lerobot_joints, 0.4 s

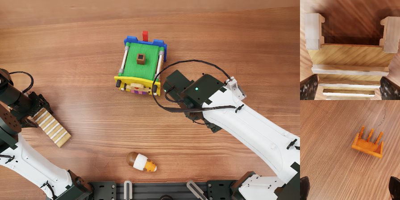R joints 39 92 67 -74 35 105, 250 -174 141, 27 -51 -82, -89 -45 -2, 87. L joints 37 126 84 -68 3 -8, 259 431 19, -22 -23 -95, 72 -69 0, 72. Camera 50 10 786, 33 3 -94, -1 -100 -4
{"right_j1.pos": 38.8, "right_j2.pos": 91.7, "right_j3.pos": 67.2, "right_j4.pos": -74.4, "right_j5.pos": 35.4, "right_j6.pos": 104.5, "right_grip.pos": 96, "left_j1.pos": 36.5, "left_j2.pos": 126.1, "left_j3.pos": 84.4, "left_j4.pos": -68.5, "left_j5.pos": 3.4, "left_j6.pos": -8.3, "left_grip.pos": 79}

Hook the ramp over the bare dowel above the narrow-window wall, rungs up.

{"right_j1.pos": 19.4, "right_j2.pos": 89.2, "right_j3.pos": 60.8, "right_j4.pos": -69.0, "right_j5.pos": 26.2, "right_j6.pos": 103.7, "right_grip.pos": 96, "left_j1.pos": 36.4, "left_j2.pos": 126.1, "left_j3.pos": 84.4, "left_j4.pos": -68.5, "left_j5.pos": 3.4, "left_j6.pos": -8.5, "left_grip.pos": 79}
